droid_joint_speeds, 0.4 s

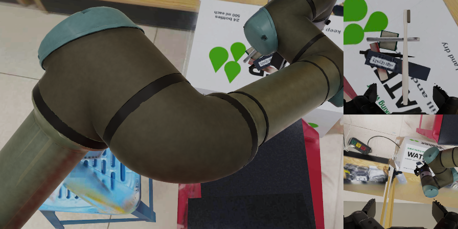R joints 45 -127 110 -96 -70 -41, 377 -363 872, 50 0 -87, -2 100 -1, 88. L joints 41 -27 65 -128 -90 85, 610 -201 294, 0 0 -100, 72 -69 0, 86. Camera 146 -8 1285, 30 9 -95, 2 -100 -9

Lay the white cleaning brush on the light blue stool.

[0.00, 0.00, 0.00, 0.00, 0.00, 0.00, 0.00, 0.00, 0.04, -0.05, 0.02, 0.00, -0.02, 0.70]
